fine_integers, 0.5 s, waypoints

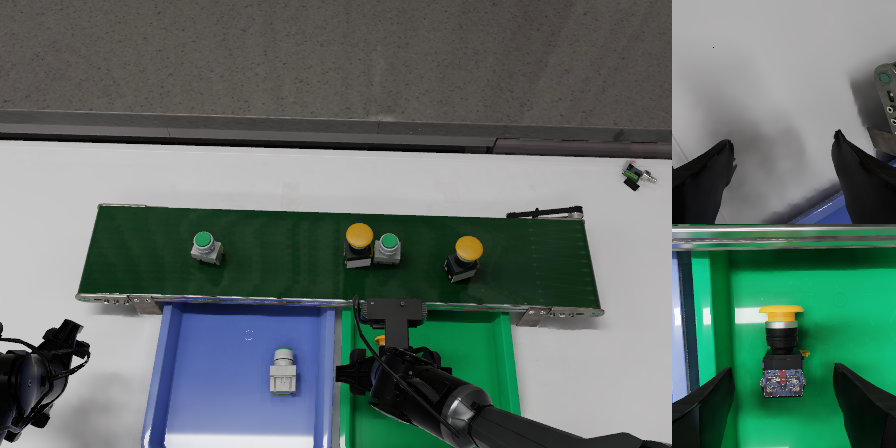R 240 -96 53, 32 -4 -95, -1 -100 3, 67. L 214 334 93, 29 13 -95, 89 -41 21, 67. Camera 17 -7 871, 48 -1 -88, 1 -100 2
23995,-9638,5300,30629,-81,5111,6746,21380,33383,9272,25542,16760,4937,6656

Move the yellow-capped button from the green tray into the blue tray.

24357,-9624,2012,30814,33,5008,6227,21361,33390,9253,25547,16755,4936,6582
